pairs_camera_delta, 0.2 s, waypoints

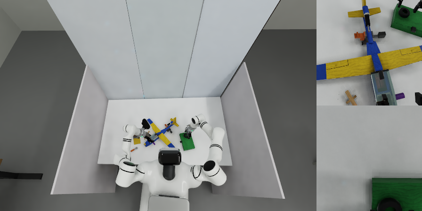R 258 259 1492, -10 48 87, 21 86 -46, 55. L -61 281 1425, 44 39 81, 47 67 -58, 56. Camera 1522, -2 -46 -89

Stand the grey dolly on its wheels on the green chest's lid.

R: position x=+0 y=+0 z=+0 rotation rx=+0.0 ry=+0.1 rz=+0.0 grip=+1 | L: position x=-21 y=-8 z=+3 rotation rx=-0.5 ry=-4.8 rz=-5.8 grip=+1
